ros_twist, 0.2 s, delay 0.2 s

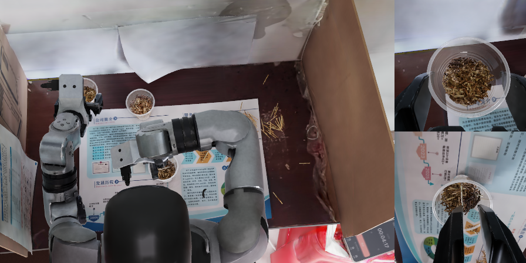R 218 7 83, 0 0 -100, 99 15 0, 14. L 371 164 106, 75 -10 -65, -14 -99 -1, 62. Camera -95 -55 1179, 32 -2 -95, -6 -100 0

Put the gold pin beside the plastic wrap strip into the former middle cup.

right_twist: {linear: {x: -0.002, y: -0.110, z: 0.002}, angular: {x: -0.07, y: 0.01, z: -0.06}}
right_gripper: {position: 0.016}
left_twist: {linear: {x: 0.022, y: -0.066, z: 0.037}, angular: {x: 0.00, y: 0.00, z: -0.36}}
left_gripper: {position: 0.048}
